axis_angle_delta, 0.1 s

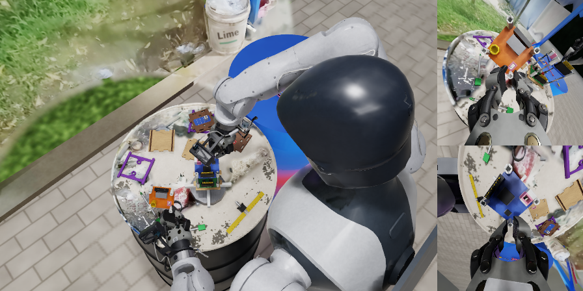R 387 -11 190, 2 26 -97, 100 1 2, 10. L 374 197 122, 87 -47 -13, -33 -77 56, 11. Camera -13 398 1192, 36 -37 -86, -72 -70 0

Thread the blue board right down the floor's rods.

right position: 0.0 0.0 -0.4; rotation: -0.70 0.20 0.68 0.3; gripper: 0.0
left position: 0.0 0.0 0.0; gripper: 0.0
